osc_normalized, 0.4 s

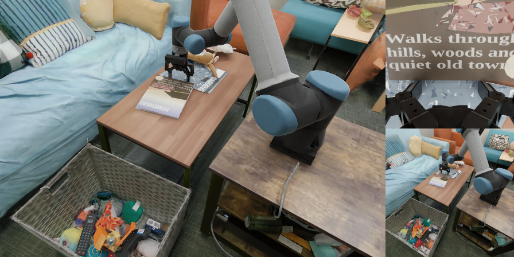R 619 -191 15, -1 0 -100, 96 28 -1, 85. Camera 37 680 725, 33 -62 -71, -84 -54 7

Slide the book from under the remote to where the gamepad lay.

[-0.145, 0.362, -0.007, 0.004, -0.008, -0.202, -1.00]
